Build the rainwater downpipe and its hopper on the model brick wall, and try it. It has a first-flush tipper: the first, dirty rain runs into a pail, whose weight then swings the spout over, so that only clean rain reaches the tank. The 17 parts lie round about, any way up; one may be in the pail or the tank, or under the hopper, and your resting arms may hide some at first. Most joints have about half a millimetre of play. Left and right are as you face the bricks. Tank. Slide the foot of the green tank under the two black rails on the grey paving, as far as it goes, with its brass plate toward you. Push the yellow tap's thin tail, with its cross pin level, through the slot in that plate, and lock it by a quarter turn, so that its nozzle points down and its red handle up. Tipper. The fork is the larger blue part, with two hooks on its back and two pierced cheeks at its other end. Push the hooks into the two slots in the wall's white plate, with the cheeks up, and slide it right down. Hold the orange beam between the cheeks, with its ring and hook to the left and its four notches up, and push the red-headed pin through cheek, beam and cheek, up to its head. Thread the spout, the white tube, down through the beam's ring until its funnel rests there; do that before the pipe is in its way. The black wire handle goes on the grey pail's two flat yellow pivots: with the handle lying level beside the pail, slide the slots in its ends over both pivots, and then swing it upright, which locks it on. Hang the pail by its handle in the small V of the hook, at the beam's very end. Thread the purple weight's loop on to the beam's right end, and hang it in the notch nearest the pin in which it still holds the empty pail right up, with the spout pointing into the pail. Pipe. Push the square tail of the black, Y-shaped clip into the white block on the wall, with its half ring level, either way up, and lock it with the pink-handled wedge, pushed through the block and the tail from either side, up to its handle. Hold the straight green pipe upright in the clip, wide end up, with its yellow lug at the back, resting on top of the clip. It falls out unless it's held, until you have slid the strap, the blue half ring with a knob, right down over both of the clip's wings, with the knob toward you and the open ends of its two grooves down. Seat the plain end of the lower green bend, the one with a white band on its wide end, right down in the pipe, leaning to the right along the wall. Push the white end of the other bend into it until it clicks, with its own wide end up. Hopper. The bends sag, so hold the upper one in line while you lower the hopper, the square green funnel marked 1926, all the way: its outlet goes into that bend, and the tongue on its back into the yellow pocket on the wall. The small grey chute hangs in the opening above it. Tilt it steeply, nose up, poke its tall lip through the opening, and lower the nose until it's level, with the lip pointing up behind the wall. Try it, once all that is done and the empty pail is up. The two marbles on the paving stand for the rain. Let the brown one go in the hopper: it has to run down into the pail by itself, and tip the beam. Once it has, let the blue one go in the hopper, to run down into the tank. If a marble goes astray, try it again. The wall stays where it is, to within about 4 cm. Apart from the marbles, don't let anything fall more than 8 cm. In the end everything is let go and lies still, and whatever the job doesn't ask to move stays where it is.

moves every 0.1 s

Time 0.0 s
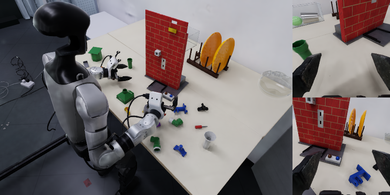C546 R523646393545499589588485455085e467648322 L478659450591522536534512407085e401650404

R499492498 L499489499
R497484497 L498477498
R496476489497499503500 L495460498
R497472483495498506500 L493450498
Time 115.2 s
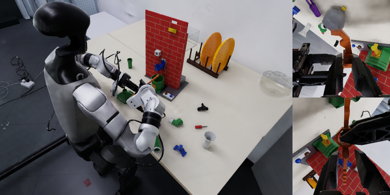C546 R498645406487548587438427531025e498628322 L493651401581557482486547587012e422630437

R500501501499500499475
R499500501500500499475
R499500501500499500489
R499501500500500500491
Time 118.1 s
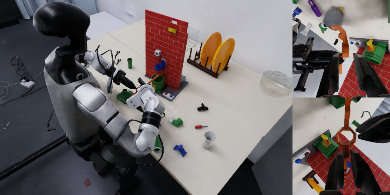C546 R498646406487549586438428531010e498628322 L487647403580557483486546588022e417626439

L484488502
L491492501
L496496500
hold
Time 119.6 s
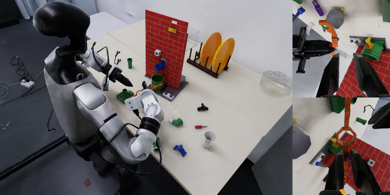C546 R499646397489552585466418546010e494625315 L484644403581556483486546587022e414624440

R504489474495522533491
R504486481497522534491
R504484487498522533491
R503482493499522534491
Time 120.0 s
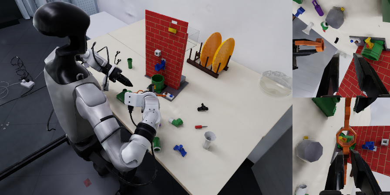C546 R501642391492551585515416552010e490621308 L484644403581556483486546587022e414624440

R503482495499523534491 Le499506497
R502482499500523535491 Le499506497
R502483501500522535491
R502484503502521536491
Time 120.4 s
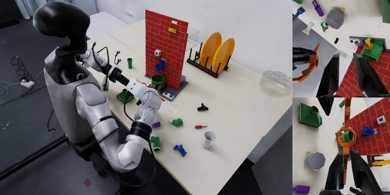C546 R503635391495548588561432541010e489620307 L484644403581557483486547587022e414626439

R501484504504521536491
R500483507506521537491
R499484508507519537491
R498486512508517538491
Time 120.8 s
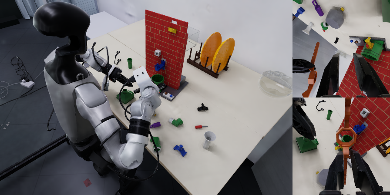C546 R503628394498538593592464516010e492623311 L484644403581556483486546588022e414626439

R497489516509515539491
R493500531505512538491
R490513543501509536491
R488535548490506525491 L493506508498499507500e495498500
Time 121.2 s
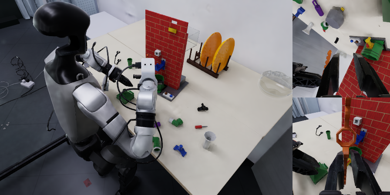C546 R502624404499527596600500502010e497628321 L484644403581556483486546588022e414626439

R489553546481504514491e518508552 L487510516497498513500e491490503
R494562537474504500491e514501549 L479511529493497522505
R498566529471505492491 L474510536489496528505
R501555518475504490491 L490490535479496518500
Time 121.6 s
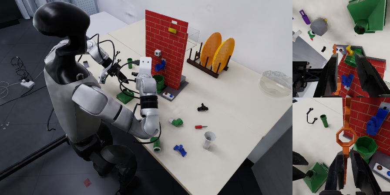C546 R499643420502552585600505495010e503630341 L477648414564574481470548583026e410618442

R503543512481504491491 L508472530472496506500
R504524505489503494491 L532470526479502490500
R502510503496501496491 L545477524490508480500
R502502501 L540491523500512479500
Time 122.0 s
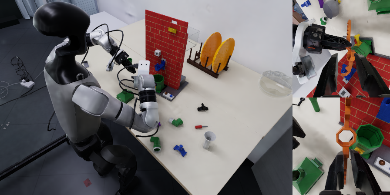C546 R500652422508563577600498492010e502631347 L488640421570560461481568571026e416616443

R501499502 L529499525506513483500
R500499502 L515503523507513489500
R500499502 L507504520506513492500
L501503516505509496500
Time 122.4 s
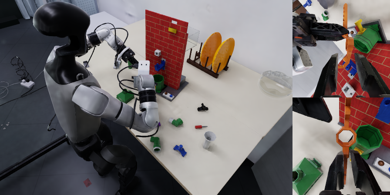C546 R500652422509562578600497492010e502631347 L494641428571552453503565576026e423617443

L500503511504507497500
L500501505502504499500
L501498503
L502496502
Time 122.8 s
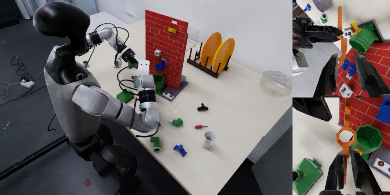C546 R500652422509562578600496492010e502631347 L493642430569553451506564577026e424616443

L502495501
L502495501
L502495500
L501497500
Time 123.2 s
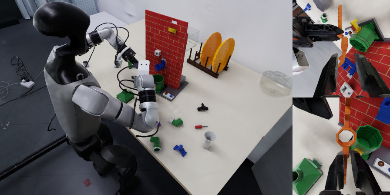C546 R500652422509562578600496492010e502631347 L494642430569553451507563577026e424616443

L501498500
hold
hold
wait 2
L504503497500500499500
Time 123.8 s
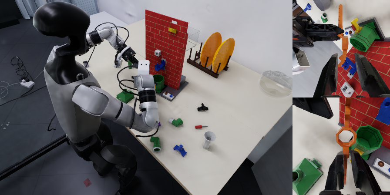C546 R500652422509562578600496492010e502631347 L494641430569552451507563577026e425616443

L508505494500501498500
L507505495
L506508496
L506508496
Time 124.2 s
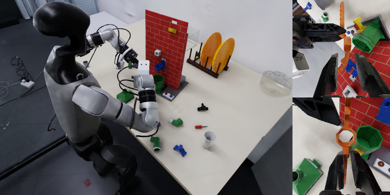C546 R500652422509562578600496492010e502631347 L497642428570551449510563577026e426617442

L506508496501501500500
L504507499
L504506498
L505504496
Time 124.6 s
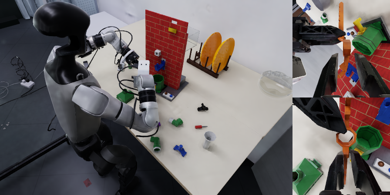C546 R500652422509562578600496492010e502631347 L498644427569551449510563577026e428618442

L506504496501500499500
L506504497
L504504499
L501504500
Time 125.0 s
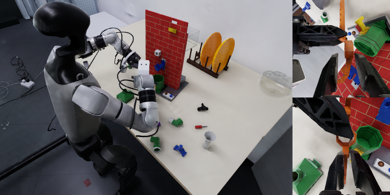C546 R500652422509562578600496492010e502631347 L500645426570550449511562577026e429618441

L500503500501500500474
L499502500500500500474
L499502500500500500487
L499502499500501500489
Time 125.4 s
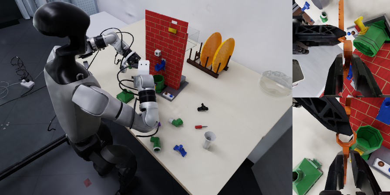C546 R500652422509562578600496492010e502631347 L500645426570550450511562578012e429619441

L499502499500501500489
L499502499500500501489
hold
hold
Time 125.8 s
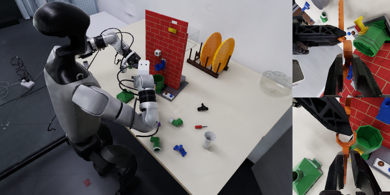C546 R500652422509562578600496492010e502631347 L500645426570550450511562578012e429619441

hold
hold
hold
hold
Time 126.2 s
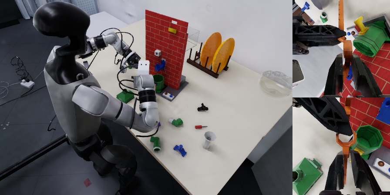C546 R500652422509562578600496492010e502631347 L500645426570550450511562578012e429619441

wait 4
R500499500500500500514
R500499500500500500510
R500500499500500500507
R500502498 L503496501
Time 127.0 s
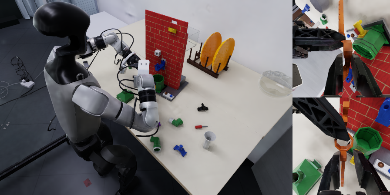C546 R500651423509561579600496492019e503631347 L499646425569552449510563577012e429619441

R500502498 L503496501
R500502498 L502497501
R500502498 L502497501
R500502499 L501498501
